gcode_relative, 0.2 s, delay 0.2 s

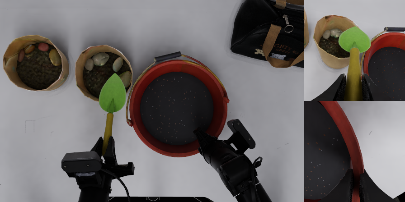R 316 -128 164, 17 14 -98, -76 -62 -22, 7. L 328 118 289, 72 -9 -69, 7 -98 20, 18. Camera 412 17 1106, 2 0 -100, 1 -100 0

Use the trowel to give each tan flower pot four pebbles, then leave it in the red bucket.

T1 G91 G1 X0.0 Y0.0 Z0.0 A0.0 B0.0 C0.0 S0.0
T2 G91 G1 X-11.1 Y-24.8 Z0.9 A1.1 B-0.8 C-6.7 S0.0
